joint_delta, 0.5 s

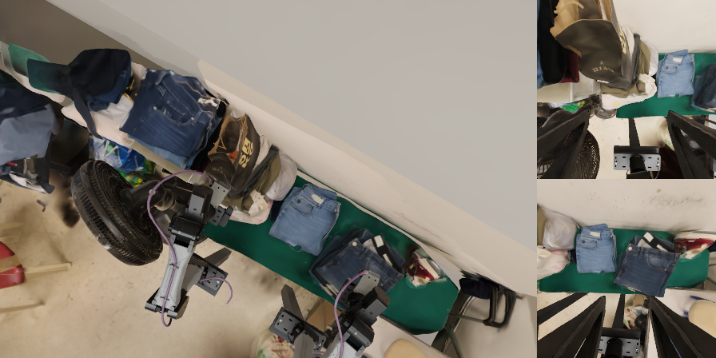R joints -10 73 83 -76 -6 -13, 273 -258 475, 42 4 -91, 8 -100 0, 50. L joints 13 75 89 -79 6 12, 274 275 500, 45 -1 -89, -1 -100 0, 90. Camera 295 92 1698, 11 6 -99, 51 -86 0

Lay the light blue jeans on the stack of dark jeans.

R593483330647524428499
